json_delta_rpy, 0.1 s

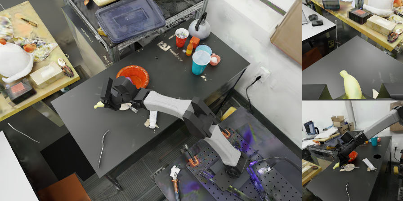R 591 251 121, 65 58 -50, 68 -73 5, 26. Camera 100 398 1071, 35 -30 -89, -64 -77 1

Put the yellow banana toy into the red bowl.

{"arm": {"position": {"x": 4.2, "y": -14.1, "z": -0.4}, "rotation": {"roll": 0.2, "pitch": 0.1, "yaw": -2.5}, "grip": 0.27}}
